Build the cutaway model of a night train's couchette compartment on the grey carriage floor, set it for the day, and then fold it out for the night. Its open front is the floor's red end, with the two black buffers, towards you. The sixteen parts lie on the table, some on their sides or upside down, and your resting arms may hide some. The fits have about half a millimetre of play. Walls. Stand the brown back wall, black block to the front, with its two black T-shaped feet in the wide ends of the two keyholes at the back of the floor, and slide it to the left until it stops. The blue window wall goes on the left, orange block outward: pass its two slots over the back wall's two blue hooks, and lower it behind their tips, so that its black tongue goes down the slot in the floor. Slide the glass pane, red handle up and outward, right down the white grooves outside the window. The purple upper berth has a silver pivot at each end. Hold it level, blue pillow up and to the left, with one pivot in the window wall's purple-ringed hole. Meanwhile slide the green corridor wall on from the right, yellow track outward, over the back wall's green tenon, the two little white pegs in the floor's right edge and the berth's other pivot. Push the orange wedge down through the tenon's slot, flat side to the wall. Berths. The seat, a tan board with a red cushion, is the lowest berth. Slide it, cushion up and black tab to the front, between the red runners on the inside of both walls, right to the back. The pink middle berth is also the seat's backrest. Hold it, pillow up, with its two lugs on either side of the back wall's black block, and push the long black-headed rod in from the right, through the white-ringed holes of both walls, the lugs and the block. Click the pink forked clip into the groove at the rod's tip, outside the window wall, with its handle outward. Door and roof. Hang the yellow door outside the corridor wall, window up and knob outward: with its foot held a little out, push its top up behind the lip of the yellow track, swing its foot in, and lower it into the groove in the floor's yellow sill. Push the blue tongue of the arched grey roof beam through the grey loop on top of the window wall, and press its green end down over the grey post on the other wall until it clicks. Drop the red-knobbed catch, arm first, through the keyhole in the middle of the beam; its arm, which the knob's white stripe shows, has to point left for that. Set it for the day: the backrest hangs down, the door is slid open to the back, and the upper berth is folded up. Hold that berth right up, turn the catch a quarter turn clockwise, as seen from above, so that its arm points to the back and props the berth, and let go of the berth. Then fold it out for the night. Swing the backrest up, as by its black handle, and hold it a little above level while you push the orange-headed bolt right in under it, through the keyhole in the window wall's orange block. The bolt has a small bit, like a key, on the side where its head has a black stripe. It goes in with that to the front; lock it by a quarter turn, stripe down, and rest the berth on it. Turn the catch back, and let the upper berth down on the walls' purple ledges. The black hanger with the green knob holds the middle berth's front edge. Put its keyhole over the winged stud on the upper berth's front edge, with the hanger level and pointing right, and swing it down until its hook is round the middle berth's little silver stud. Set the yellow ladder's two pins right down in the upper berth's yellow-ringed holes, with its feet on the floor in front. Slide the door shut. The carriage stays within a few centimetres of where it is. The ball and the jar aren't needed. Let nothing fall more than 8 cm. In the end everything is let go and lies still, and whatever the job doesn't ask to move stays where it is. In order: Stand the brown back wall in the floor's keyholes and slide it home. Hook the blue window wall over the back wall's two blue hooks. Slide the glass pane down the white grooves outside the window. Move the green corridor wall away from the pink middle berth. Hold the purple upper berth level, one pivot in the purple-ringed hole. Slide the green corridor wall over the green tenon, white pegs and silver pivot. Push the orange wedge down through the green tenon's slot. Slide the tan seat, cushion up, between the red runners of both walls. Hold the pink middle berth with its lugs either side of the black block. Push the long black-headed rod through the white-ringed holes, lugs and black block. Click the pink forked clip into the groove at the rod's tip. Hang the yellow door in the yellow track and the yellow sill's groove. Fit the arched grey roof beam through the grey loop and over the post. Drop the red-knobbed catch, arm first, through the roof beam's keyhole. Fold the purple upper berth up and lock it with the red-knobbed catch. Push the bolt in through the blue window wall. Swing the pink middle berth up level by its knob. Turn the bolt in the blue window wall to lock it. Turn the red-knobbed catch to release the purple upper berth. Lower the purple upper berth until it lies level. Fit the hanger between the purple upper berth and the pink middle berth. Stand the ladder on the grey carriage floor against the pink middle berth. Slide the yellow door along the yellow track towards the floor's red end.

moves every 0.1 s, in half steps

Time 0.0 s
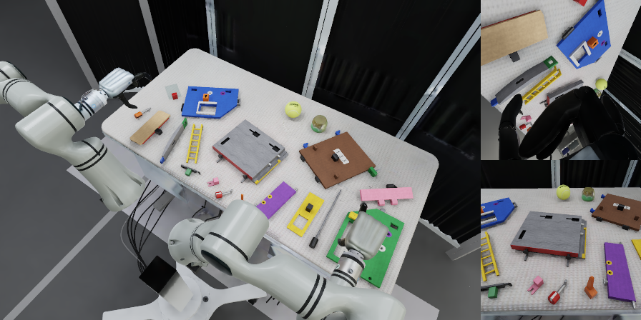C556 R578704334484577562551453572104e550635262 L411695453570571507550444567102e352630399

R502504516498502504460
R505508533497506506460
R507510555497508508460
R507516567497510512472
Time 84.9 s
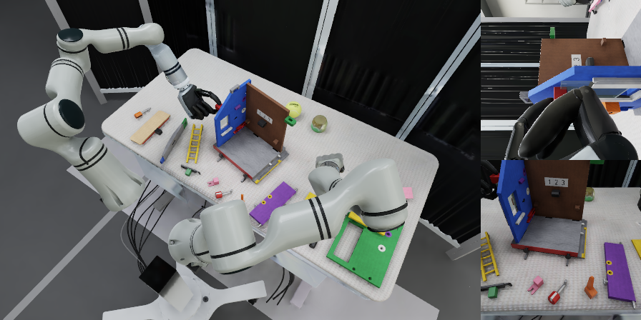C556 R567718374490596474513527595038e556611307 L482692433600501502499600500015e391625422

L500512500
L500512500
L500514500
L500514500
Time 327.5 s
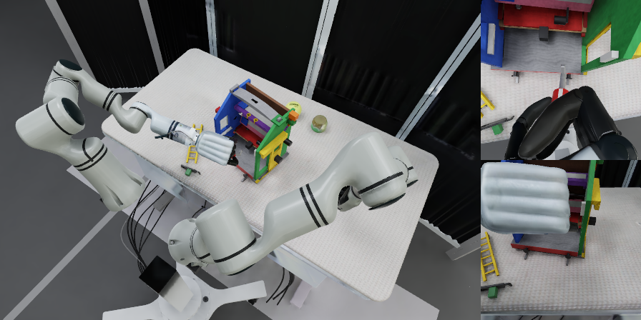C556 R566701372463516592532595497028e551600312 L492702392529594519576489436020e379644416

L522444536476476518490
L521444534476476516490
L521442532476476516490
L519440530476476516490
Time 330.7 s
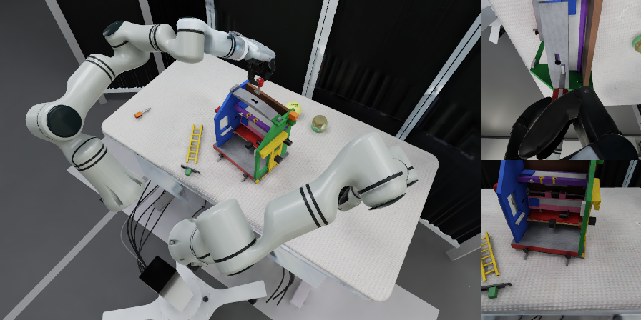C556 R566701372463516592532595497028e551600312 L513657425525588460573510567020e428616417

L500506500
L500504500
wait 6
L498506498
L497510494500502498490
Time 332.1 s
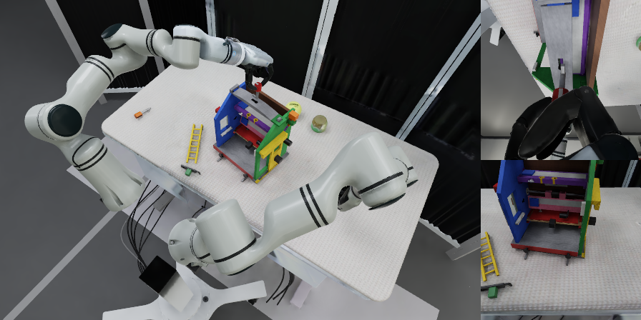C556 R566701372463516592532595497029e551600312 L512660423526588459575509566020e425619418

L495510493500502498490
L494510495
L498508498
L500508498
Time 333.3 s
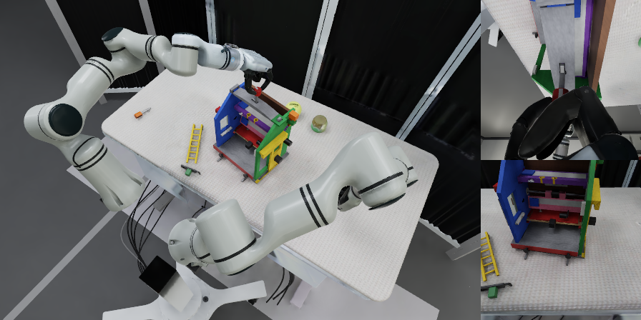C556 R566701372463516592532595497029e551600312 L512663422526587459576508565020e425622419

L500498500
hold
hold
hold
L496500500500500498490
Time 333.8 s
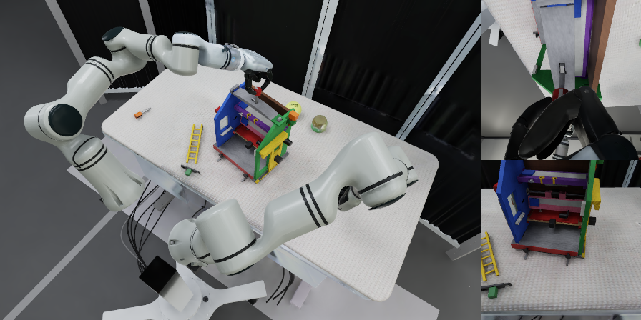C556 R566701372463516592532595497029e551600312 L512663422526587459576508565020e425622419

L494502499
L496502502
hold
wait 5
L498502500500494500490
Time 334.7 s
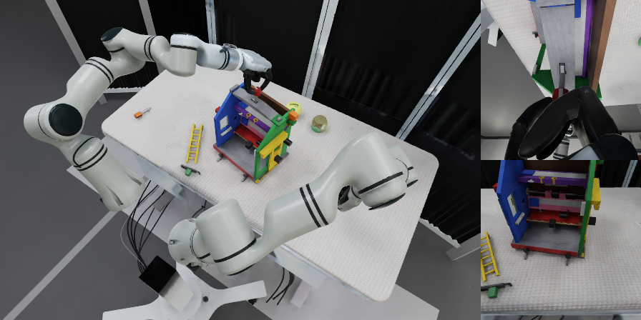C556 R566701372463516592532595497029e551600312 L511663422528587459575507566020e424622419

L500502500500488500490
L502502500502492502490
hold
hold
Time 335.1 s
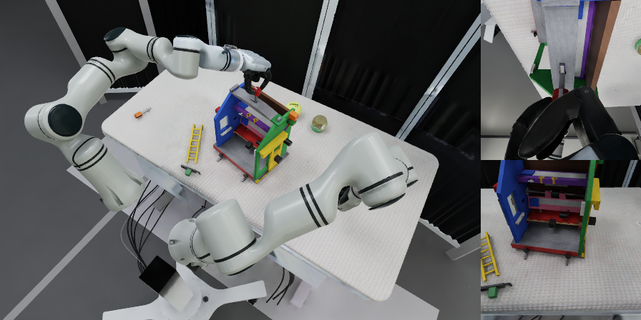C556 R566701372463516592532595497029e551600312 L511664422529587461572507569020e426621418

hold
hold
L500504500500504500490
L500506500500506500490
L500508498498508500490
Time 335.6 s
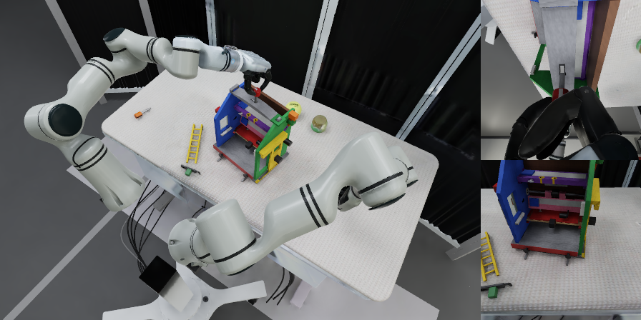C556 R566701372463516592532595497029e551600312 L512664422528587460574507567020e425622419

L500508498500508500490
L500512498
L500500500500500500490
hold
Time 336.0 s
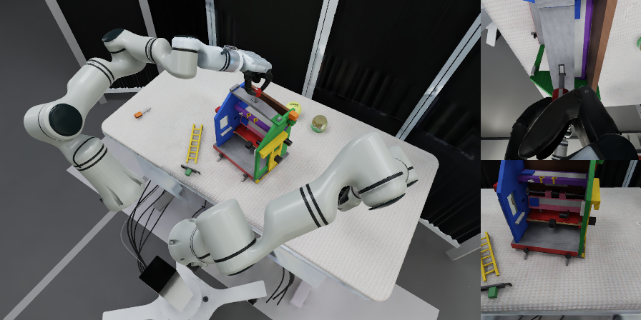C556 R566701372463516592532595497029e551600312 L512665422527587460575507566020e424623419

hold
hold
hold
L500502498500502500490
L498504496500504502490
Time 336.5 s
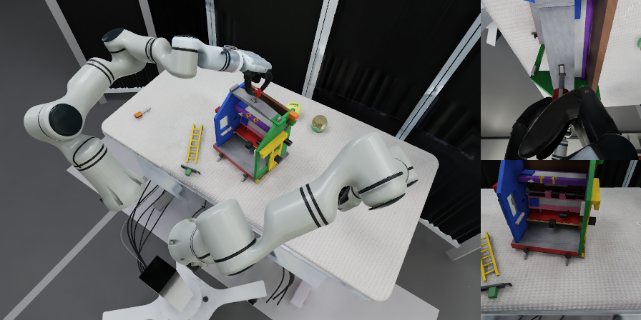C556 R566701372463516592532595497029e551600312 L512665422527587460575507565020e424623419

L498504496
L498502498
L498502498
L498504496
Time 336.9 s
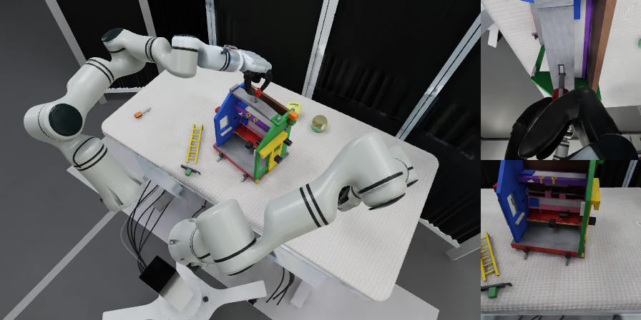C556 R566701372463516592532595497029e551600312 L512665422526588460576507565020e424622419

L500504496
L500502498
L500502498
L498502498
L500502498498494500490
L502502498498488500490
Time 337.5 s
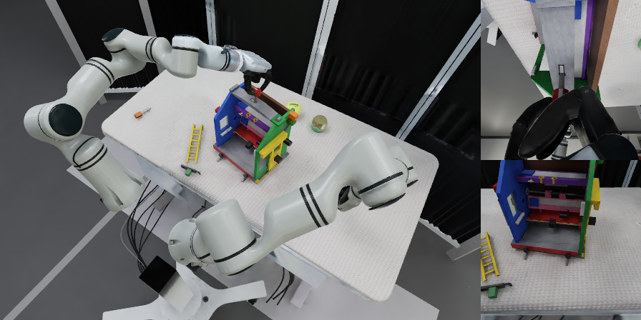C556 R566701372463516592532595497029e551600312 L512665423528587460574508567020e424622419

L502502500500496500490
L502500500502504500490
L502498502500506500490
L502496502500508498490
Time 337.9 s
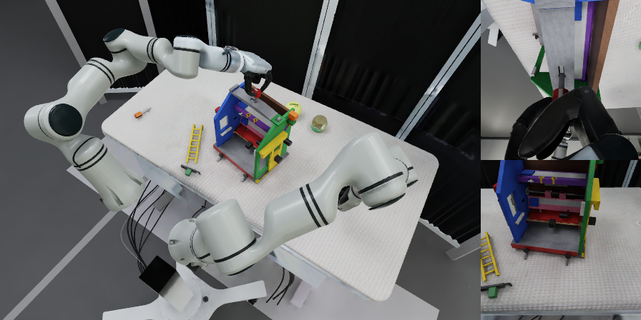C556 R566701372463516592532595497029e551600312 L512665423526587459575508566020e425623419

L502496502
L502496500
L502496500
L502496500
L502496500
L502496500
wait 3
L500504500
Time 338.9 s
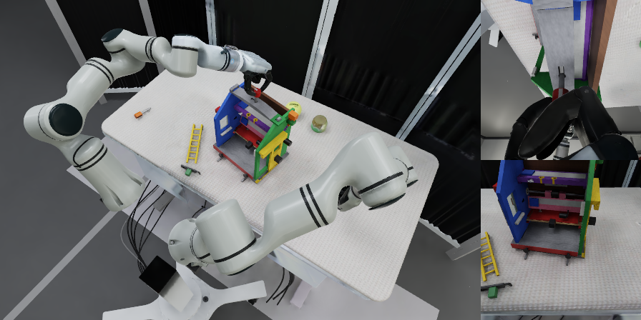C556 R566701372463516592532595497029e551600312 L512665423526587459576508564020e424623419

L500510500
L500514500
L500520498
L500500500500500500490
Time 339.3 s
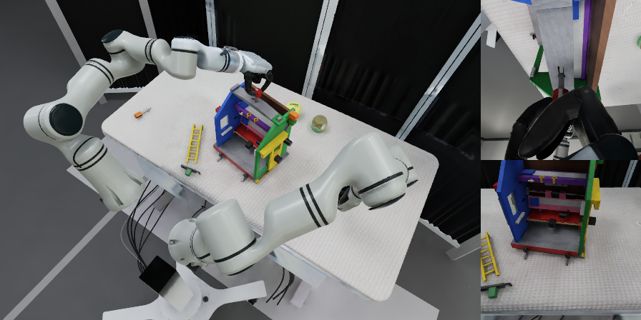C556 R566701372463516592532595497029e551600312 L512665423527587460576506564020e423624419

L500500500
hold
hold
hold
L500508500
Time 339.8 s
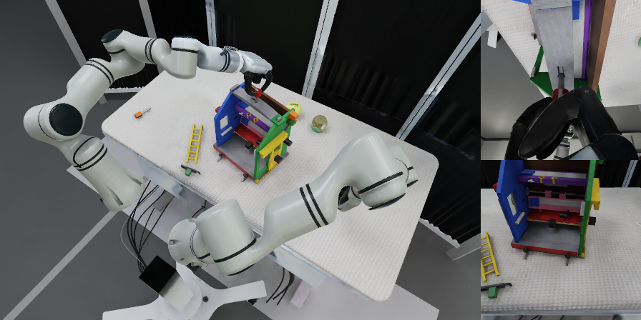C556 R566701372463516592532595497029e551600312 L512665423527587459576506564020e423624419

L500512500
L498518500
L500500500
L500500500500500500490
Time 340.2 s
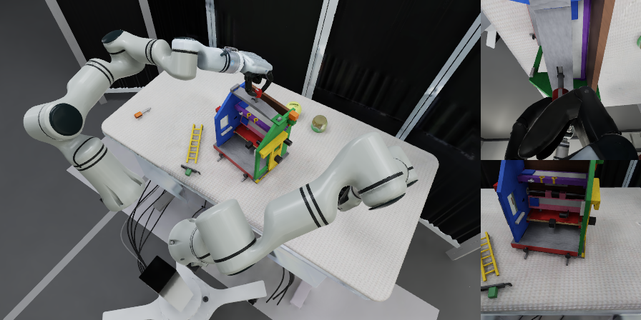C556 R566701372463516592532595497029e551600312 L512666423527587460577506564020e423624419

hold
hold
hold
hold
L498504498498498502490
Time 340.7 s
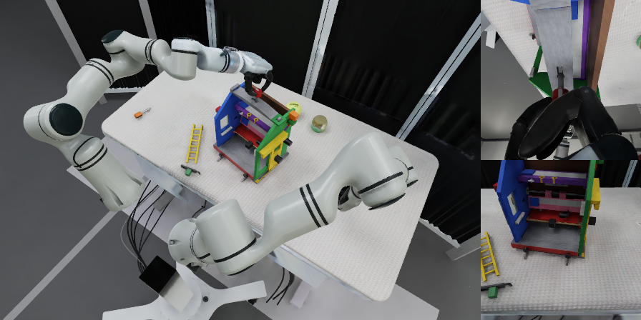C556 R566701372463516592532595497029e551600312 L512666423528587460576505564020e423624419

L494506495
L494506495
L494506495498498504490
L496506496
